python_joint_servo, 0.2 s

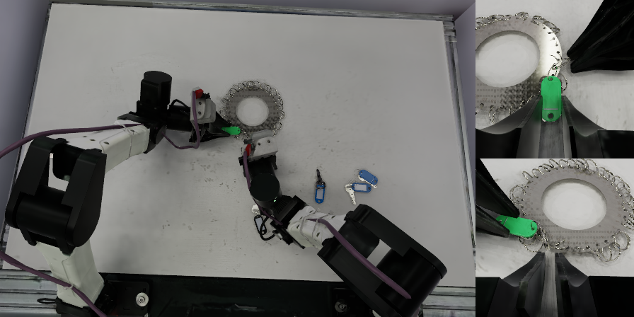R joints 49 121 43 60 31 8, 371 -10 24, 93 27 -25, 28 -96 1, 9. L joints -15 127 68 15 69 39, 402 51 32, 2 -97 -26, -100 -3 3, 21. Camera 158 17 767, 22 0 -97, 4 -100 1
right.servo_j([0.848, 2.112, 0.746, 1.047, 0.544, 0.144])
right.gripper.move(0.009)
left.servo_j([-0.255, 2.212, 1.188, 0.256, 1.209, 0.684])
left.gripper.move(0.021)

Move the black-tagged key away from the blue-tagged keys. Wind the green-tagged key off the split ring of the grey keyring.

right.servo_j([0.849, 2.113, 0.747, 1.056, 0.550, 0.137])
right.gripper.move(0.010)
left.servo_j([-0.264, 2.198, 1.183, 0.258, 1.216, 0.687])
left.gripper.move(0.000)
